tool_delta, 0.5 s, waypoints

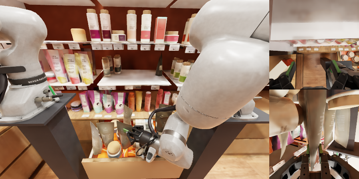R -42 487 403, -83 12 55, -56 -5 -83, 24. L -700 -105 547, 0 87 49, 100 -2 4, 91. Camera 851, 1 46 89, 100 -1 0

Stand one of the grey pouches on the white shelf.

R469506492500500500476
